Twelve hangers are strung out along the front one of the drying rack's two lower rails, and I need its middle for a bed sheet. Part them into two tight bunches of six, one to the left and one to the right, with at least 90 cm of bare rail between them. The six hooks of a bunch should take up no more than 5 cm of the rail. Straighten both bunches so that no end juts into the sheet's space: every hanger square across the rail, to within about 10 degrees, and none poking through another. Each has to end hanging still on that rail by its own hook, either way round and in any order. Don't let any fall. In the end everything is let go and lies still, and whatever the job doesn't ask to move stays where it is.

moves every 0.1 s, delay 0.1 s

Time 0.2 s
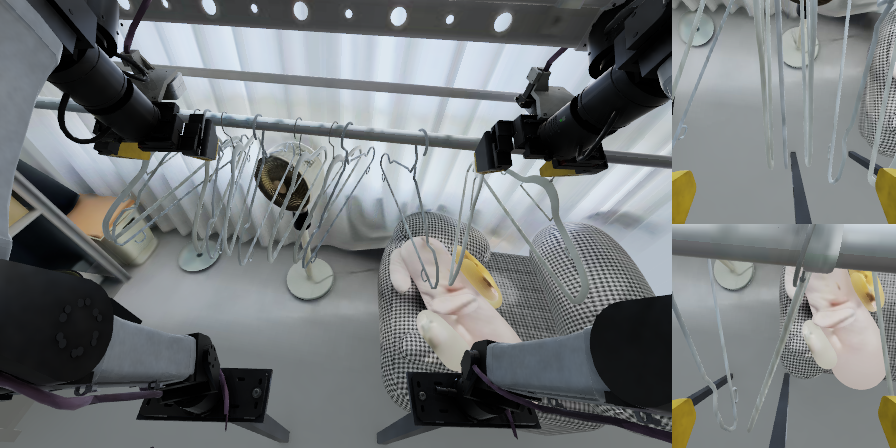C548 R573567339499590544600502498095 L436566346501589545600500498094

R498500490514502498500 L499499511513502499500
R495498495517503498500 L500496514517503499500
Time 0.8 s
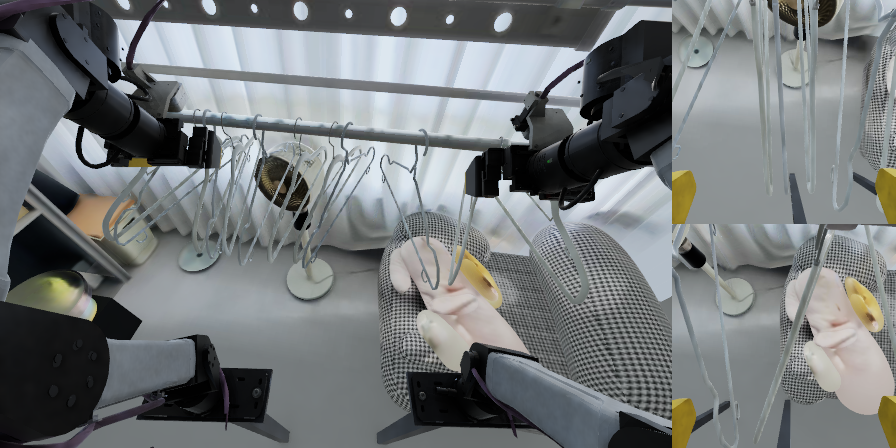C548 R565572335500580561600500499095 L436570349503581558600498497094

R468494517519508499500 L501491520519504500500
R479492516516510499500 L501488517517504500500
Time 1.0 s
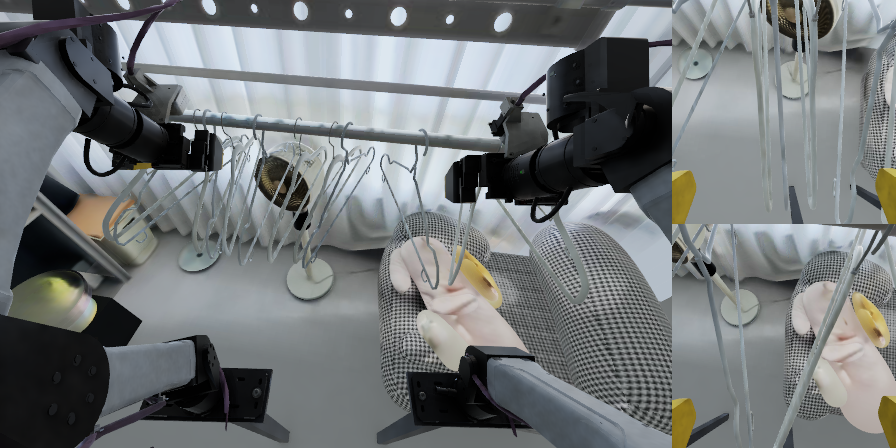C548 R560573336500576565600499501095 L436571350504579561600498496094

R480491517515512500500 L501487516516504500500
R478492517516512500500 L500488516516504500500
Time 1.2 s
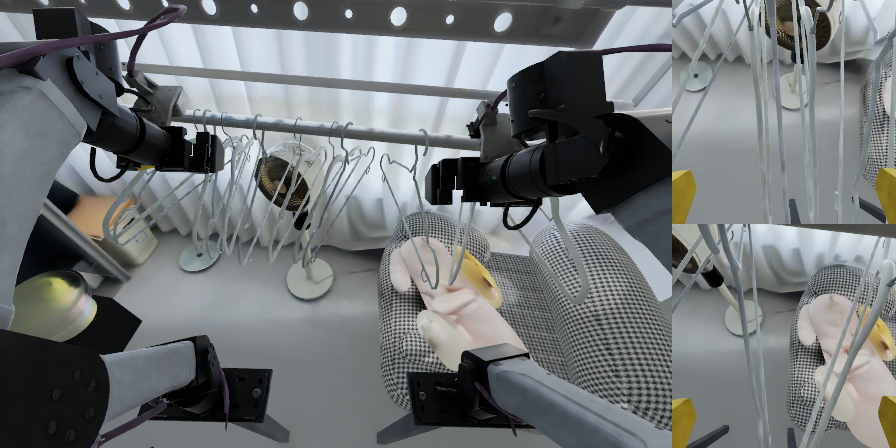C548 R554573337500573569600499501095 L436571352505575566600498495094

R473493517516511500500 L501490514515504500500
R471495517515511500500 L501490514515504500500
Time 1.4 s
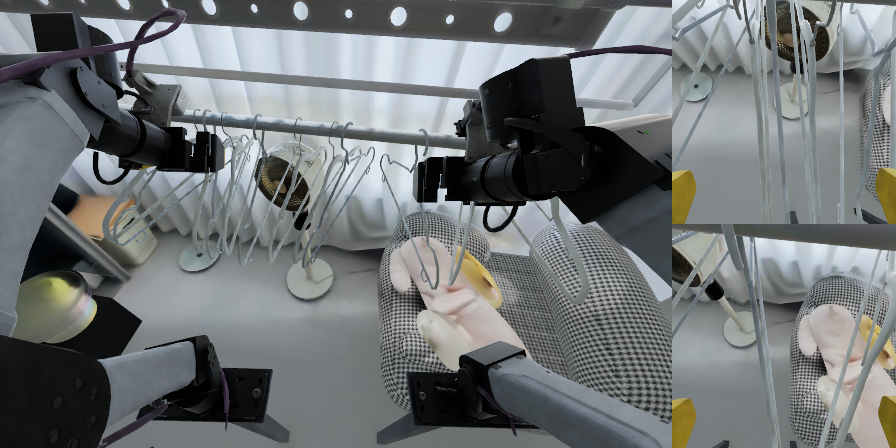C548 R546574339501568574600498501095 L436572354506571570600497494094

R471493519515512500500 L501489514515504500500
R469494520516511501500 L501488514515503500500
